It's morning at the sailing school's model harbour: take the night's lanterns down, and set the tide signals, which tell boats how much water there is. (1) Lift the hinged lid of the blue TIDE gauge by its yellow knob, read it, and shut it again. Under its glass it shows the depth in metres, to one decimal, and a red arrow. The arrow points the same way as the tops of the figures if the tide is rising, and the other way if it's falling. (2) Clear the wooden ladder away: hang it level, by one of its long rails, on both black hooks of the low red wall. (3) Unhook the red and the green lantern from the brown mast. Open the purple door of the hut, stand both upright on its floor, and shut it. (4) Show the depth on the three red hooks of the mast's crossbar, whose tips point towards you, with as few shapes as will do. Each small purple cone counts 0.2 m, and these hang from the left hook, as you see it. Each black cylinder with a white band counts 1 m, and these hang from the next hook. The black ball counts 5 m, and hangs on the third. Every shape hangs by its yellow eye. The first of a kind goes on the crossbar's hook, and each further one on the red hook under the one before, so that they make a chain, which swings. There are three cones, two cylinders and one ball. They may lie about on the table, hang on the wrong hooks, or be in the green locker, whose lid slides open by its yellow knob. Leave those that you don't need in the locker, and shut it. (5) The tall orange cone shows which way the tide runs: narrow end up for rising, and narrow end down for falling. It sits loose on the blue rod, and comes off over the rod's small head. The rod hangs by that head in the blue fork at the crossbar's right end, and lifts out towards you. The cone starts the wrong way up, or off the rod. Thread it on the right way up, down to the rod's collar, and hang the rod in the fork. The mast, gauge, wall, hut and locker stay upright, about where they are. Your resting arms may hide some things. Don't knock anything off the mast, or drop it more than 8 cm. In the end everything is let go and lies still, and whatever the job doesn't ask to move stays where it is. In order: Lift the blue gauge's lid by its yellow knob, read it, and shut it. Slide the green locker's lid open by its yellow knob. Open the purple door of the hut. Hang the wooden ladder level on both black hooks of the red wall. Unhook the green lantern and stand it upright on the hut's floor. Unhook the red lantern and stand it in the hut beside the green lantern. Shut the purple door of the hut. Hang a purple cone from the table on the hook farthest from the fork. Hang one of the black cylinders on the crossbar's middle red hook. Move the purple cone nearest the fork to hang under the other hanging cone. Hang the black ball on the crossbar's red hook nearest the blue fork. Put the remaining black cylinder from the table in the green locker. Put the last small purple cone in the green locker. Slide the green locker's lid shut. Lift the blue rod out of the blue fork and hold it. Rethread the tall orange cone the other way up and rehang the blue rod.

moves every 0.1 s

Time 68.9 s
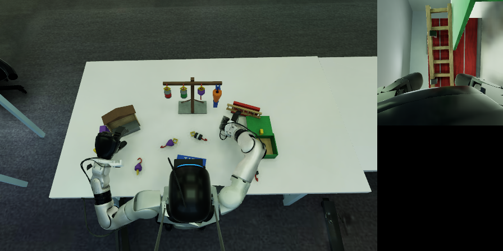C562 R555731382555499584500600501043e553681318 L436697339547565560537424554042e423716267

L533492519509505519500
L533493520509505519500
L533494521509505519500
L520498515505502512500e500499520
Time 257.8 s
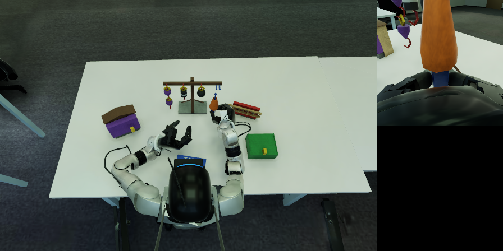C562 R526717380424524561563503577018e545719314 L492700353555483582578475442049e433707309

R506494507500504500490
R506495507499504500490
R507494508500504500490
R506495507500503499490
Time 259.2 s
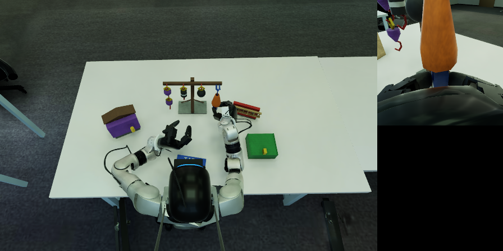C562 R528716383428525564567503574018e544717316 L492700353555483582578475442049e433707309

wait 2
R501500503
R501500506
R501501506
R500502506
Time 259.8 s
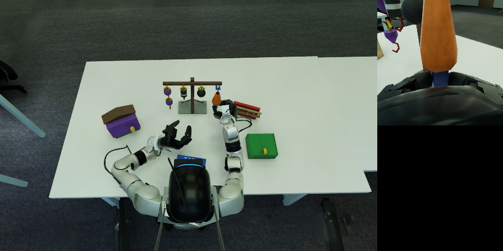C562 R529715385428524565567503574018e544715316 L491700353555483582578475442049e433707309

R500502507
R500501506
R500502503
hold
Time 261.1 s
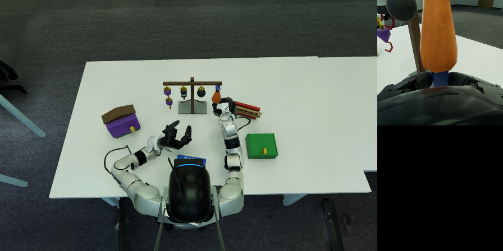C562 R529717389428524565567503574018e544714317 L491700353555483582578475442049e433707309

R499504500
R499503499
R499502499
R499502499
R499502499
R499501500
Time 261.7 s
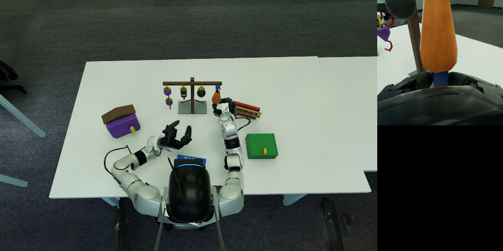C562 R529718389428524565567503574018e544714317 L491700353555483582578475442049e433707309

hold
hold
R499500500499500500525 L497498500498498497500
R499500500499500500525 L493497501496497493500
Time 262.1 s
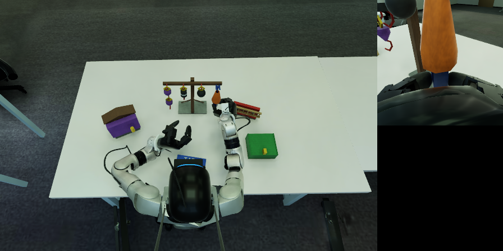C562 R528718389428525565567503574022e544714317 L491701353554484582578474443049e432707309

R501499498500500500519 L487493502494496488500
R504499496500500500513 L483490504492495484500
R508497493500500501509 L482489503491495483500
R512496490500501501507 L482489503492495483500
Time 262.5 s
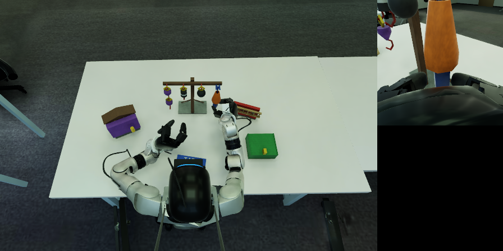C562 R530717388428525565567503574032e545714317 L485699354546483587575455452049e431709306

R509497492500501501506 L488491502495496488500
R508497492500500501506 L492493501497497492500
R510497492500500501506 L495495500497498494500
R510498492500500501505 L495497501497499495500
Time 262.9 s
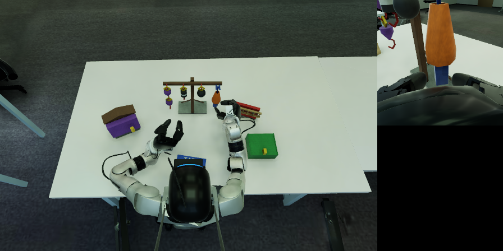C562 R533716385428525565568503574033e547715315 L482697354541483589572446456049e430710305

R507498492499500501505 L496497501498499496500
R507498494499500501505 L496497500498499496500
R506500494502500501505 L498498499499500497500
R505502494505500501505
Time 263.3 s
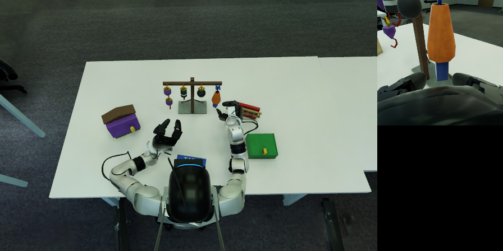C562 R535716383428524565567502574034e549716314 L481696355540483590571443458049e430710305

R503502494506499502505
R503499495506499503505
R503498497504499502500
R503498499
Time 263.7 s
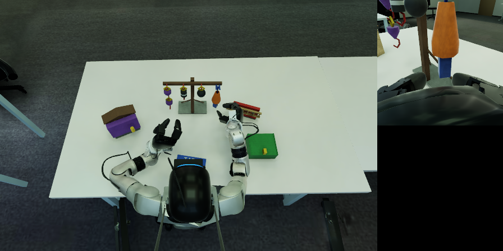C562 R535716382427519565566499575034e550719311 L481696355540483590571443458049e430710305

R503499500
R502501499
R502501499
R502501499
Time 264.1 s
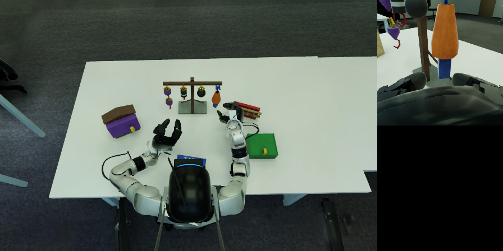C562 R535716382426518565566499575034e550719311 L481696355540483590570443458049e430710305

R502501499
R502501500
hold
hold
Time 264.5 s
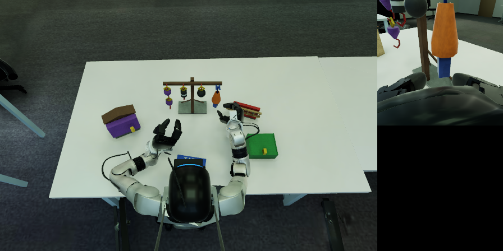C562 R535717382426519565566499575034e551720311 L481696355540483590570443458049e430710305

hold
hold
hold
hold
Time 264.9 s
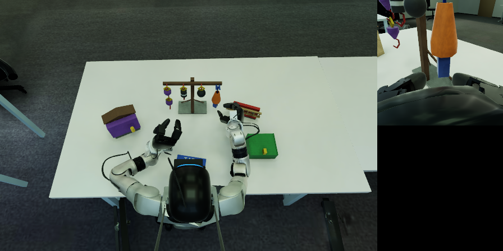C562 R536717382427518565566499575034e551720311 L481696355540483590570443458049e430710305

hold
hold
hold
hold
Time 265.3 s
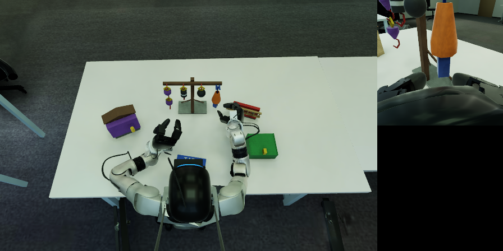C562 R536717382427518565566499575034e551720311 L481696355540483590570443458049e430710305

hold
hold
hold
hold
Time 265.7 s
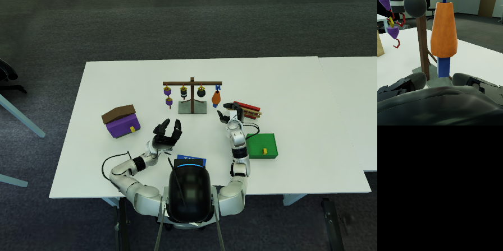C562 R536717382427518565566499575034e551720311 L481696355540483590570443458049e430710305

done
